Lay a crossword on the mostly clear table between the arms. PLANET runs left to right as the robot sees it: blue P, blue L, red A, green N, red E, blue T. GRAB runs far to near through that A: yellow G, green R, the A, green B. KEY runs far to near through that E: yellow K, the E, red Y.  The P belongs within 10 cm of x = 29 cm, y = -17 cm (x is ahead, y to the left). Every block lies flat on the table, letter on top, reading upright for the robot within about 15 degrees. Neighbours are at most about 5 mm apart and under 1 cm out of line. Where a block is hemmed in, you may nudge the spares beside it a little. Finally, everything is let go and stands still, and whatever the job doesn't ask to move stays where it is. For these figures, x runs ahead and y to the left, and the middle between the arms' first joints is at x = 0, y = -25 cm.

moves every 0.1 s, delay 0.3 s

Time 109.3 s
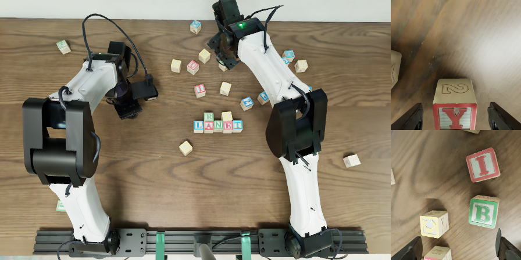C571 R521680374494590544566536434058 L449695329499600502542502409053

R510514503498502499500
R506506502
hold
R499498501
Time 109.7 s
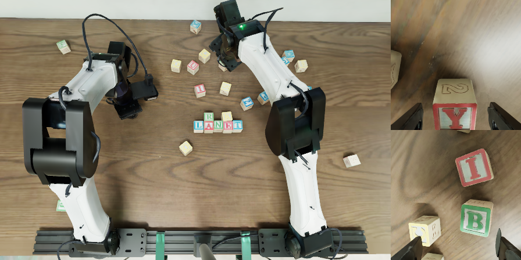C571 R524685374496591541565533432058 L449695329499600502542502409053

R499498501
R499498501
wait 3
R500506501499500499500
R501512501
R501516501498500499500
R501512500
R501512500
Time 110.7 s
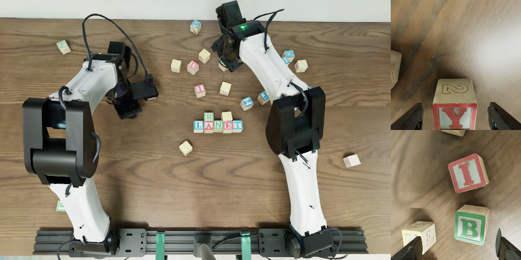C571 R524687374496591540565533431058 L449695329499600502542502409053

R501510500
R501512500498500499500
R502516497496500498500
R502516497496500498500
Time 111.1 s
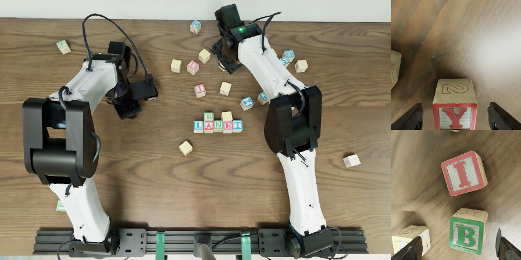C571 R524689375496591541565533431058 L449695329499600502542502409053

R501510499
R501504501
R501501502
hold
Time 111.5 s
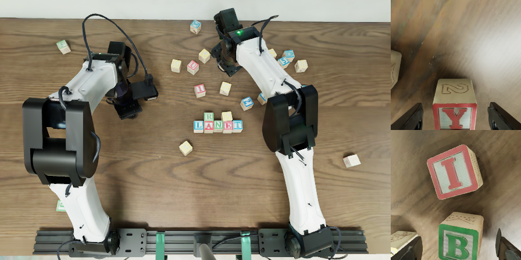C571 R525695374497593537565530430058 L449695329499600502542502409053

hold
hold
hold
hold
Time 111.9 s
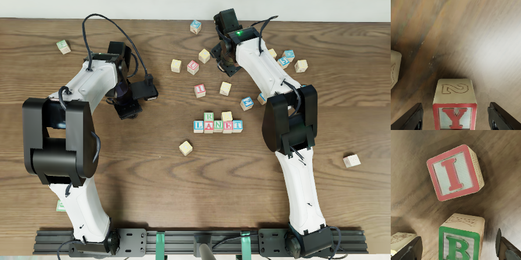C571 R524694374497593537565530430058 L449695329499600502542502409053

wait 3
R501501500500500499463
R501501500500500499463
R501500500500500500483
R501500500500500500490
R500500500500500500490
R500500500500500500490
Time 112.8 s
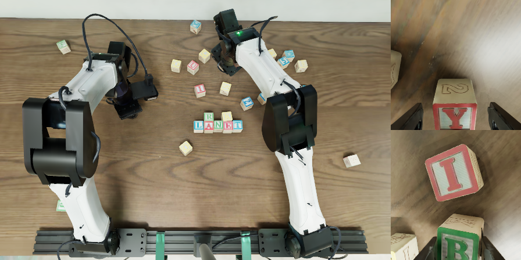C571 R524695374497593537565530430032 L449695329499600502542502409053

R500485500502500500490
R500471500503500501490
R500455501506500502490
R500440501508500502490
R496437492508493502490
R493440481507486502490
R490454468504483502490
R485469459502482502490
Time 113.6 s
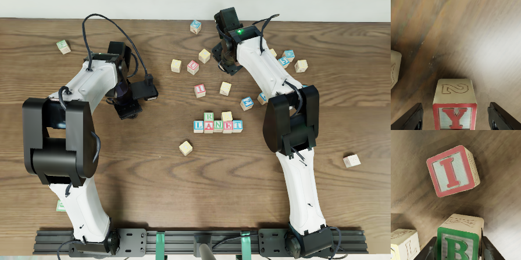C571 R525689373497592538566530431032 L449695329499600502542502409053

R482479454501482502490
R482481465501485503490
R477479464501484503490
R477478461502484504490
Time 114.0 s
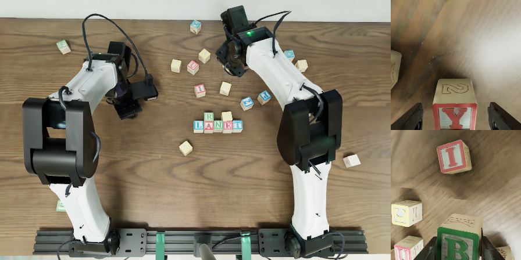C571 R526683363494592539575530441032 L449695329499600502542502409053

R477479453502483504490
R478477465503486504490
R479478465503485504490
R480481461503485504490
